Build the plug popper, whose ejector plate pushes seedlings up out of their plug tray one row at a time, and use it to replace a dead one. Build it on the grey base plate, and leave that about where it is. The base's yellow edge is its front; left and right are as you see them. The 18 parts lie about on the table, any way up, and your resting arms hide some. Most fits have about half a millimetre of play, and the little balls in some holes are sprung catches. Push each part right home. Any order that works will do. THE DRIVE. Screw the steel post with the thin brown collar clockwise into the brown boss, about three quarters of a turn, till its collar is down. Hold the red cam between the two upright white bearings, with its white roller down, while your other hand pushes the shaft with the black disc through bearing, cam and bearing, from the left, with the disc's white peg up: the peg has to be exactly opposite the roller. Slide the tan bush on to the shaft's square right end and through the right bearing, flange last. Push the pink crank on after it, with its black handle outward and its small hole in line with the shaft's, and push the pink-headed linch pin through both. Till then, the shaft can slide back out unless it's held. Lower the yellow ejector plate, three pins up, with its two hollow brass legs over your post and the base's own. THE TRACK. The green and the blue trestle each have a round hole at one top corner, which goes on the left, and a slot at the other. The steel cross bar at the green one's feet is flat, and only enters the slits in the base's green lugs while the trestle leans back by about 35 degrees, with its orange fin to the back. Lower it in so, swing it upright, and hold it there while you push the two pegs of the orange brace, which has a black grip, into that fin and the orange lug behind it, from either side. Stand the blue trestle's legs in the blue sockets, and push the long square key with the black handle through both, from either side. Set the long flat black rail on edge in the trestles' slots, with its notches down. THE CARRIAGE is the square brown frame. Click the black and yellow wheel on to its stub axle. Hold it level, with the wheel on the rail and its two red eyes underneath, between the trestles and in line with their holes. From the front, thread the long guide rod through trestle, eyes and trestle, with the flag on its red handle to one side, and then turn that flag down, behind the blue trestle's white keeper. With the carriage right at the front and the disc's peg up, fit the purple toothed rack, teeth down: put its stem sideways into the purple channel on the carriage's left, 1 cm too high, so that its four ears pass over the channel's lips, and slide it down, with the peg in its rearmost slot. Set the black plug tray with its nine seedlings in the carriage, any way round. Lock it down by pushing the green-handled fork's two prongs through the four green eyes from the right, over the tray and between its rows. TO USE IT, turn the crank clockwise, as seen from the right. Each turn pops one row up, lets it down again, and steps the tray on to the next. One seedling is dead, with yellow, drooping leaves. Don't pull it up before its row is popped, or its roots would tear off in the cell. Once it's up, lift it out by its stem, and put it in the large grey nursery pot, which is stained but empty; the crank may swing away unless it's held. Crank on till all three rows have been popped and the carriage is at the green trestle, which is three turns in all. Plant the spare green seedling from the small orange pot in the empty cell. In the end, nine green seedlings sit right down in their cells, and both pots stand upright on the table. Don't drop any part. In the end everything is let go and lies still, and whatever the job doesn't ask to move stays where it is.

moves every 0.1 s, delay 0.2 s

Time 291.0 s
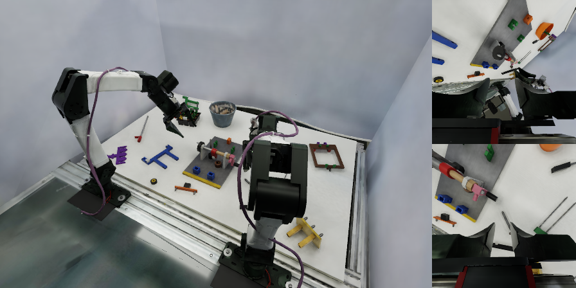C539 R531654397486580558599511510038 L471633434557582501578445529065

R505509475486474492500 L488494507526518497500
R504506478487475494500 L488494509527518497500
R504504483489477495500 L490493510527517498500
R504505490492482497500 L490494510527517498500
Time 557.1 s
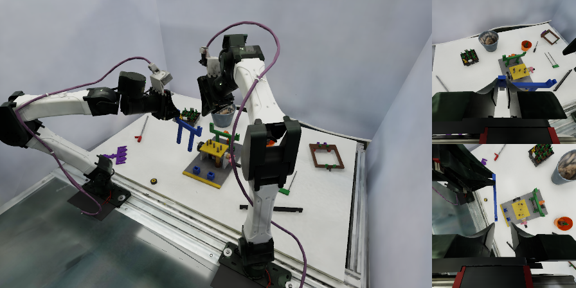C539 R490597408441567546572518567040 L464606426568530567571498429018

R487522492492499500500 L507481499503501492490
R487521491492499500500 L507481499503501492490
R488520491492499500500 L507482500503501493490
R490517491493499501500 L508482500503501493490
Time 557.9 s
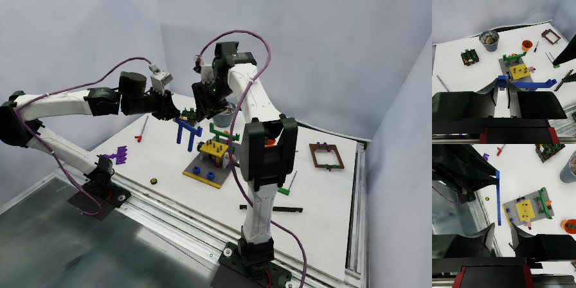C539 R486602407441569542571520567040 L464606426568530567571498429018

R495509486494498500500 L507480499503501492490
R495509486494498500500 L507480499503501492490
R495509486494498500500 L507480499503501492490
R495508487494498500500 L507480499503501492490
R496505489495499500500 L506481499503501492490
R498501492 L505484500502501493490
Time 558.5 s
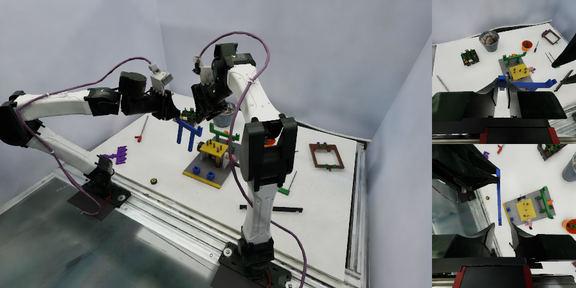C539 R485604406441570540571521567040 L465606426568529567571498429018

R499499495 L503487500501501495490
R499499496 L501490500501500497490
R499499496 L500492500
R499499496 L500492500
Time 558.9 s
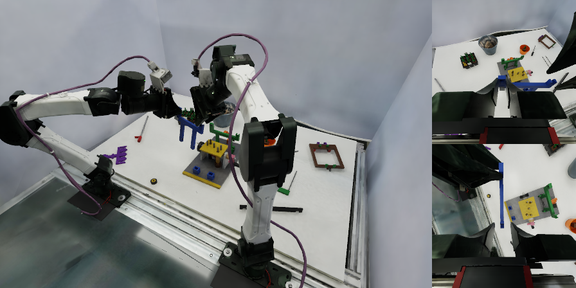C539 R485605405441571538570522567040 L466603426569525567570496429018

R499499496 L501492500
R499499496 L501492500
R499499496 L501492500
R499499496 L501492500501501497490
R499499497 L501492500501501497490
R499498497 L501492500
R499498498 L500493500
R499498498 L500494500
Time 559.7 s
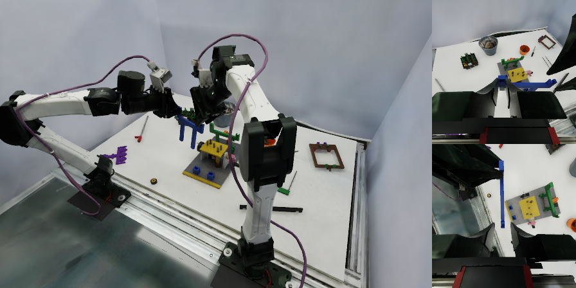C539 R485605405441571538571523567040 L466603426569525568570497429018

R499498498 L500494499
R500498499 L500494499
R500497499 L500494499
R500497499 L500494499
R500497499 L500495499
R500497499 L500494500
R500497499 L500494499
R500497499 L500494499
R500497499 L500494499
R500497499 L500494500
R500498500 L500494499
L500494499
L500495499
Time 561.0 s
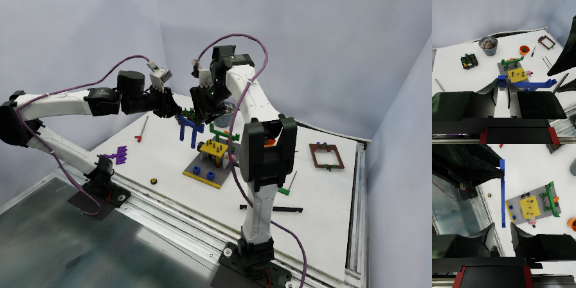C539 R485605404441571538571523567040 L466602426570524568570497429018

L500495499
L500495499
L500495500
L500495499
L500495499
L500495499
L500495499
L500495499
L500495499
L500495499
L500495500
L500495499
L500496499
L500496499
L500497500
L500497500
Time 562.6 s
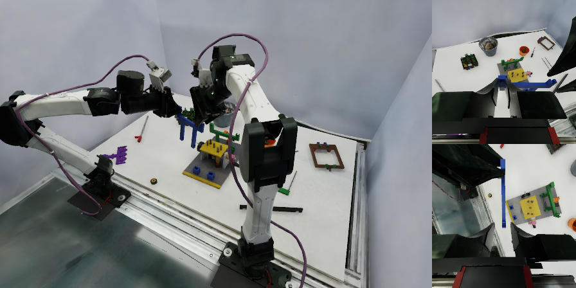C539 R485604404440571537570524567040 L466602426570524568570496429018

L500497499
L501497499
L501497499
L500497499
L501497499
L501497499
L500497500
L500497499
R495504506502500501500 L500497499
R491508512503500502500 L501497499
R491508512503500502500 L500498500
R489513511 L500497500
R488515508 L501497499
R489516507 L501497499
R490516506 L501498499
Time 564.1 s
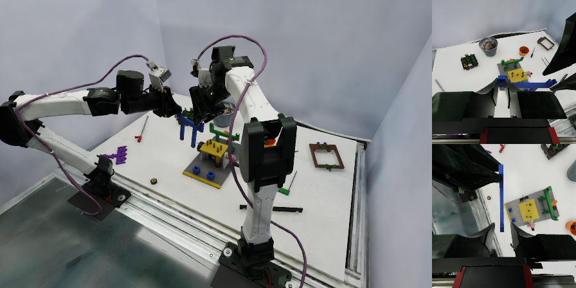C539 R483605406440569540570522568040 L466602426570523568570496429018

R491514507 L500498499
R491515507 L501497499
R491517505498501500500 L501498499
R492518504497501500500 L500498500
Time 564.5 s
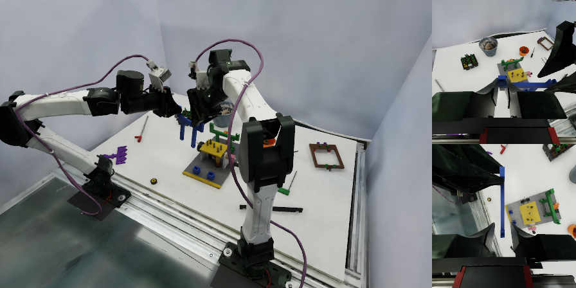C539 R481607407439568540569523568040 L466602426570523568570496429018

R492519504496501499500 L500498500
R493517504497501499500 L500498499
R495515503497501499500 L501498499
R497512502 L501498499
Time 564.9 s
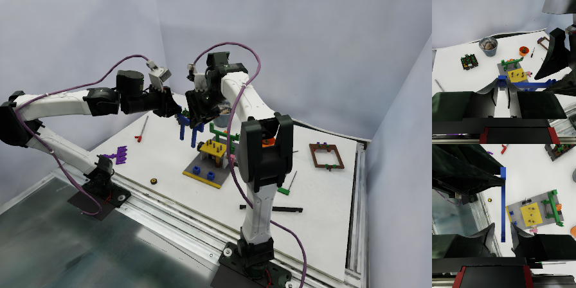C539 R479609408438568539569524568040 L466602426570523568570496429018

R498511503 L500498499
R498511503 L501498499
R498511503 L501498499
R498511503 L500498500
R498510502 L500498500
R499510502 L501498499
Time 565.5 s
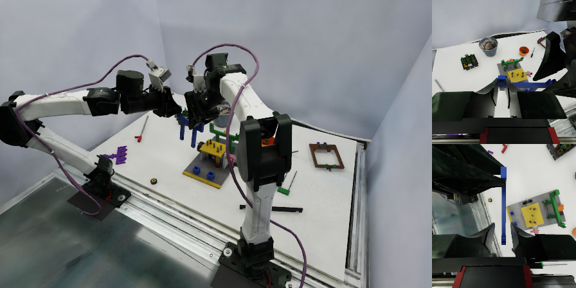C539 R479610408438569538569524568040 L466602426570523568570496429018

R500507501 L501498499
R501504502 L501498499
R501504501 L500498500
R501504501 L501498499
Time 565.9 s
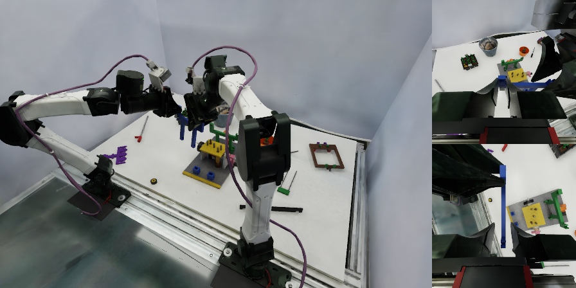C539 R478612408438569537569525568040 L466602426570523568570496429018

R501504501 L501498499
R501504501 L501498499
R501503501 L500498499
R501504501 L500498499
R501503501 L501498499
R501503501 L501498499
R500503500 L501498499
R500503500
R500503500
R501503500
R501503501
R501502501
hold
R501501501500500499460
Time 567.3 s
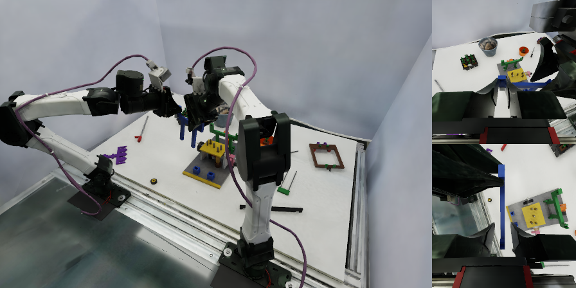C539 R478613408439569537569525567040 L466602426570523567570496429018

R501501501500500499460
R501501501500500499474
R501500500500500499491
R501500500500500499490
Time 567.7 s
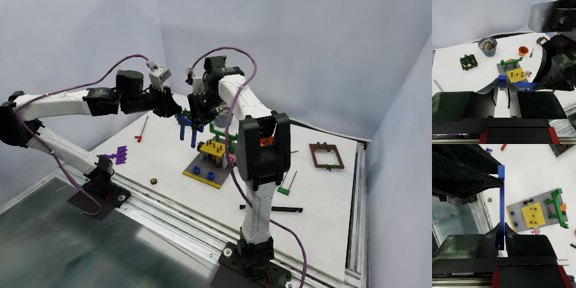C539 R478613408439570537569525567010 L466602426571523567570496428018

R501500500500500499490
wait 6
L500499500500500499520
L500499500500500499520
L500499500499500500519
R499497500 L500505500
R499493500503499502490 L499511500499500503500
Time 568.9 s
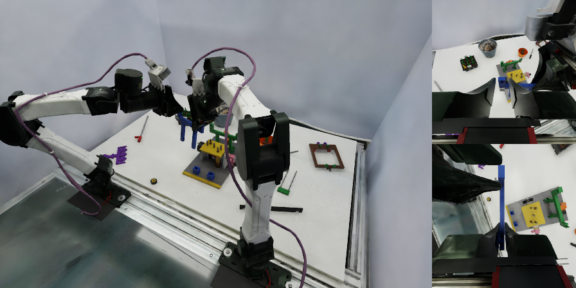C539 R478614408440571537570525567010 L466599426571521567569495428036

R498493500503499502490 L499515499499500505500
R498493500503499502490 L499516500498500505500
R498493500503499502490 L499517499498500505500
R498493500503499502490 L499517500498500505500
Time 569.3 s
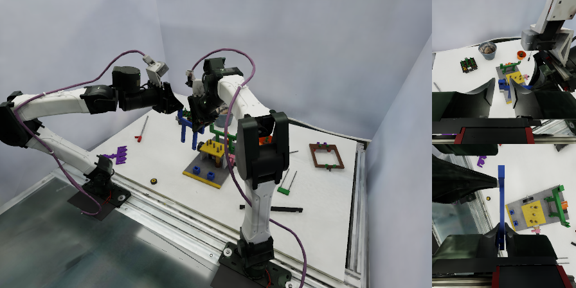C539 R479615408441572536571525566010 L467597426571519567569493428037

R498493500503499502490 L499517500498500505500
R498493500503499502490 L499517500498500505500
R498493500503499502490 L499517500498500505500
R499493500503499502490 L499517500498500505500
R499494499 L499517500499500505500
R499495498 L499517500499499505500
R499497498 L499517500498499505500
R499499498 L499517500498500505500
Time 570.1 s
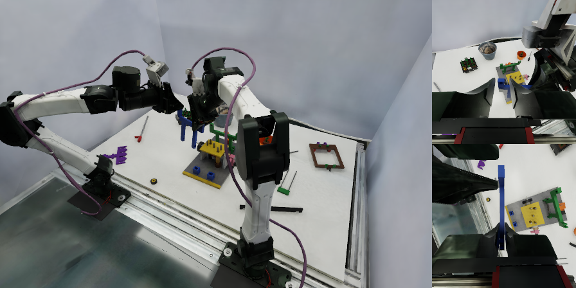C539 R478614409440571538570524567010 L467597426572519567569493428037

R499499498 L498517500498500505500
R499499498 L499517500498500505500
R499499498 L499517499498500505500
R499499498 L499517500498500505500
R499499498 L499517500498500505500
R499499498 L499517500498500505500
R500500498 L499517500498500505500
L498517500498499505500
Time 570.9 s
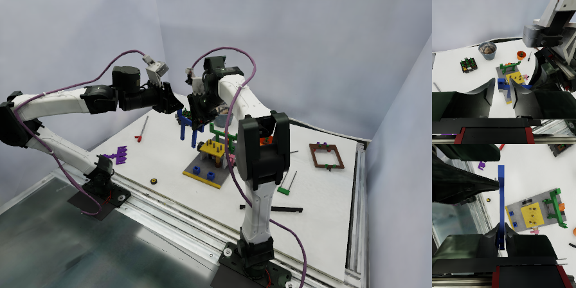C539 R478613409440570538570524567010 L467597426572519567569493428037

L498517500499499505500
L498517500499500505500
L499517499498500505500
L499517500498500505500
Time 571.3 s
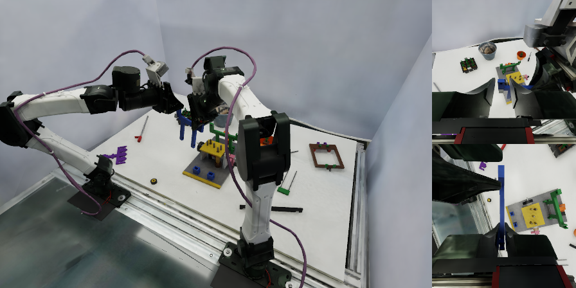C539 R478613409439570538569524568010 L467597426572519567569493428037

L499517499498500505500
L499517499498500505500
L499517500499500505500
L499517499499500505500
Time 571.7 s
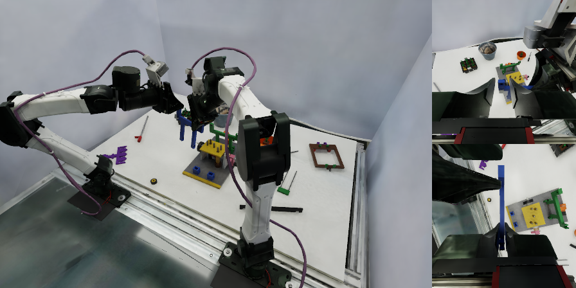C539 R478613408439570537569524568010 L467597426572519567569493428037

L499517499498500505500
L499517499498500505500
L499517500498500505500
L499517499499500505500
L499517499499500505500
L499517499499500505500
L499517500498500505500
L499517500498500505500
L499517500498500505500
L499517499499500505500
L499517499499500505500
L499516500499500505500
L499513500499500504500
L499512500499500504500
L499512499499500504500
L499512499499500504500
L499512499499500504500
L499512500499500504500
L499512500499500504500
L499512500499500504500
L499511499499500504500
L499511499499500504500
L499510499499500503500
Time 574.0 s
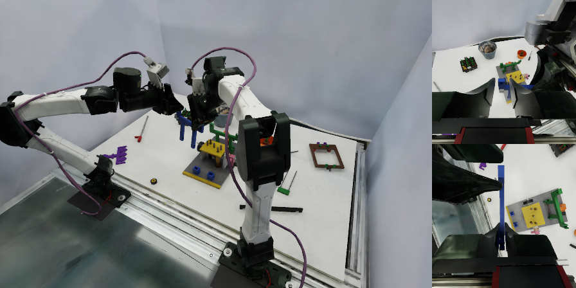C539 R478613408439570537569524568010 L467598426571520567569494428037

L499508500
L500507500
L500506500
L500505500
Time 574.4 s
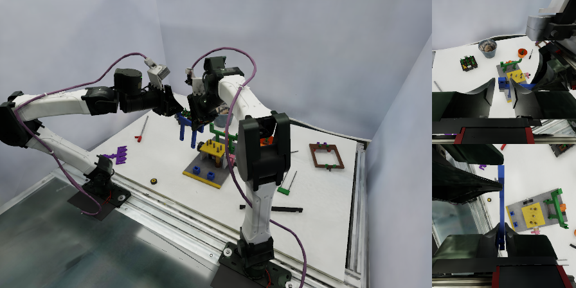C539 R478613408439570537569524568010 L466600426571521567569495428037

L500506500
L500505500
L500505500
L500505500
L500505500
L500505500
L500505500
L500505500
L500505500
L500505501
L500505500
L500505500
L500504500
L500504500
L500504500
L500504500
L500504501
L500503500
L500503500
L500503500
L500503500
L500503500
L500503500
L500503500
L500503500
L500503500
L500502500
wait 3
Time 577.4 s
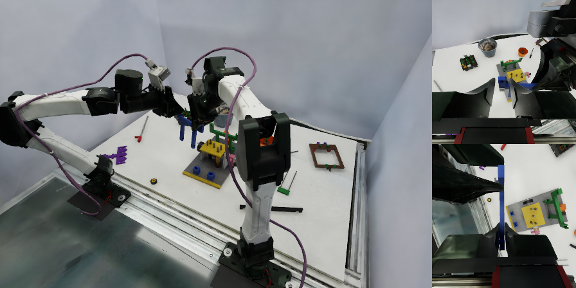C539 R478613408439570537569524568010 L466601426571522567570495428037

hold
R503504501506494499490 L496495496500500502500
R507508502512488498490 L491489492499501503500
R513519500517483496490 L490484484499506504500
R519525501520480495490 L491476479500511503500
R521530499519481495490 L489480480501514503507
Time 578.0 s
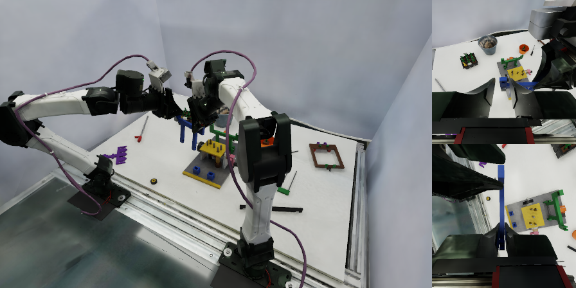C539 R479616407438570536566521572010 L465602425570526566569497428037

R520531497518482495490 L486487483501517505507
R518532496516484495490 L484494486501518507505
R511520498513488497490 L488494491501514505500
R508515500510491499490 L483498491501515505500
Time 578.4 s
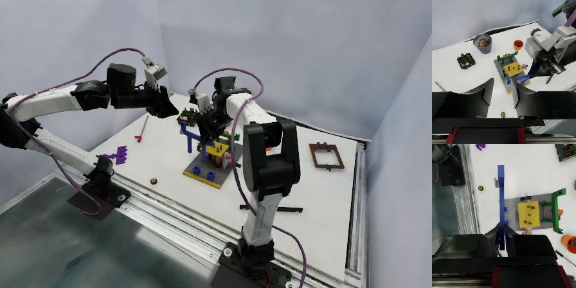C539 R486628404437569535554508584010 L462599420576530557560498420044

R504511502507494500490 L480501490501516505500
R504513500505496500490 L478502491501515505500
R503513499502497500490 L479500493502512503500
R502510499500498501490 L484501494502509503500
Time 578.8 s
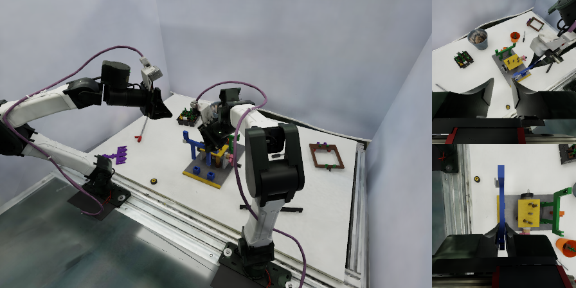C539 R489634403436568535547499588010 L457601419580536549552501415044

R501507500 L486501498502505502500
R501507500 L488500500502503501500
R501508499498500501490 L490499501502502500500
R501508498 L490499501
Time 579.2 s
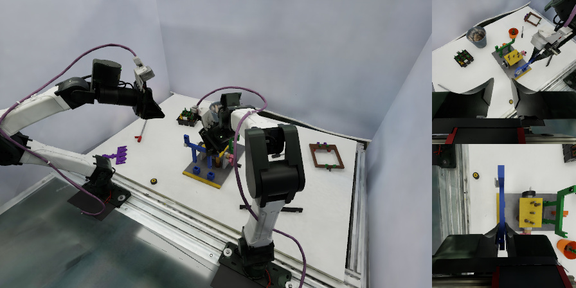C539 R490637402436568534546498589010 L451601419582537544547501412044

R501506499 L491499501
R502508499497501500490 L493499502502501500500
R502508500497501499490 L495498502502499500500
R502507501497501499490 L498498501
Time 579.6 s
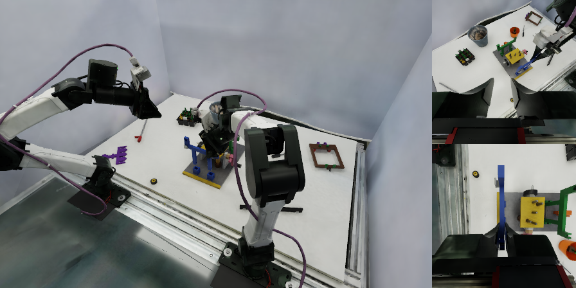C539 R490639402436569534546499589010 L449601420581537545548501412044

R502506501497501500490 L498497501
R502506501497501500490 L498497501
R502507501497501500490 L498497501
R502506501497501500490 L499497500
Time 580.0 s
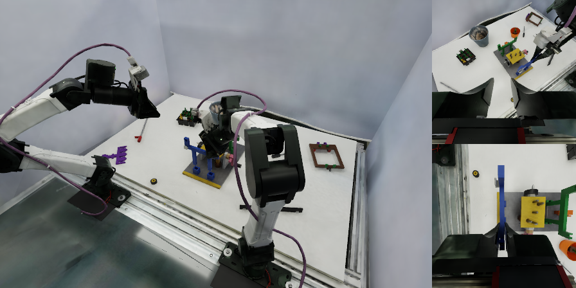C539 R490639402436569534546499589010 L448601420581537545548501412044

R502506501497501499490 L499497500
R502507501497501499490 L499497500
R502506501497501500490 L499497501
R502506501497501500490 L499497501
R502507501497501500490 L499497501
R502506501497501499490 L499497501
R502507501497501499490 L499497501
R502506501497501500490 L499497501
R502506501497501500490 L499497501
R502506501497501500490 L500498501
R502506501497501499490
R502506501497501499490
R502506501
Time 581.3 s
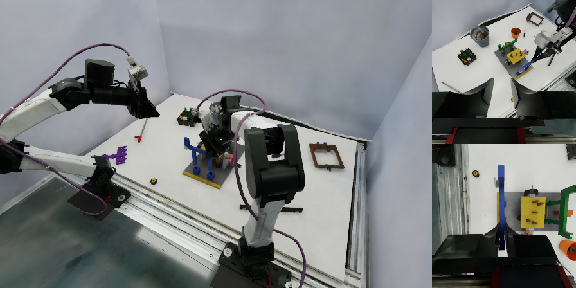C539 R490639402436569534546499589010 L447601420581536546549502413044

R502506501
R502506501
R502505501
R502503501
R502500501
R502498501
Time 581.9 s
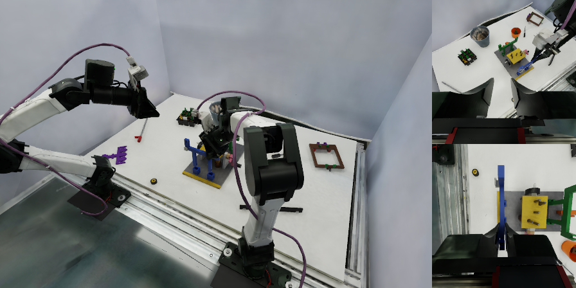C539 R490641402436570532546501589010 L447601420581536546548503413044

R502499500
R502498500
R502498500
R502499500
R502499500
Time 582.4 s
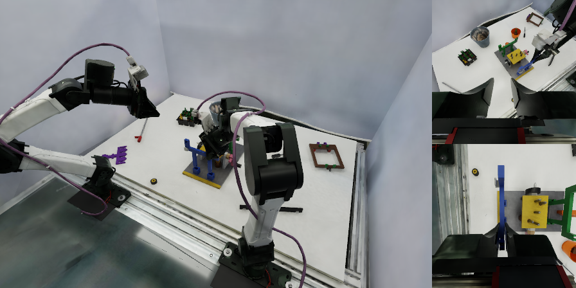C539 R490641402436570532546501589010 L447601420581536546548503412044

R502499500
R502498500
R502498500
R502499500
R502498501
R502498501
R501498501
R501498501
R501498501
R501498501
R501498501
R501498501
R501498501
R501498501
hold
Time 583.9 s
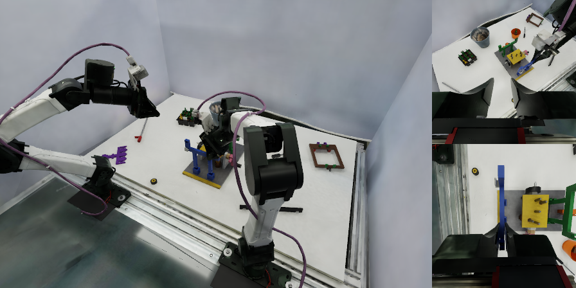C539 R490641401436570532546501589010 L447600420581536546548503412044

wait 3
R500500502501500500490
R500502503502500500490
R500504503
R500507502
R500506501
R500507500
R500508499
R500508498
